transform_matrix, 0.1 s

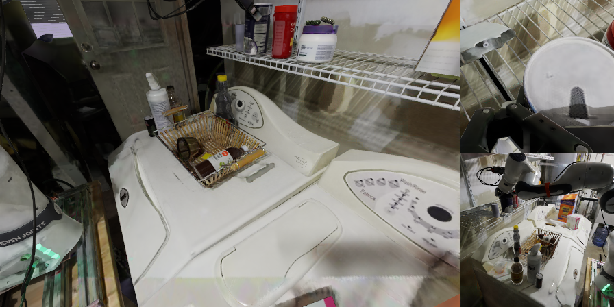R 790 23 411, 56 -40 -72, -59 -81 -1, 85. Camera 274 -544 437, 44 66 -60, 81 -58 -4
matrix: 0.582 -0.585 0.564 0.790 -0.425 -0.811 -0.403 0.023 0.693 -0.005 -0.721 0.411; gripper: 0.085

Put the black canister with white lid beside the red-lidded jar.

matrix: 0.574 -0.570 0.587 0.806 -0.422 -0.821 -0.384 0.029 0.701 -0.027 -0.712 0.412; gripper: 0.044
